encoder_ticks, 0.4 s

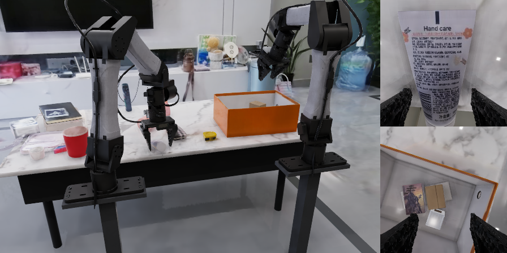R joints -6 90 85 -63 -9 -20, 361 -320 196, 39 12 -91, 27 -96 -2, 61. L joints -37 100 59 -53 4 -45, 214 136 17, -9 -2 -100, 13 -99 0, 70. Camera -694 234 456, 90 -20 -38, -22 -97 -1
1975,3067,3015,1335,1940,1822,61,1626,3188,2724,1450,2088,1537,70

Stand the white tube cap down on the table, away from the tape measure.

1975,3067,3015,1335,1940,1822,61,1707,3312,2870,1282,2188,1630,70
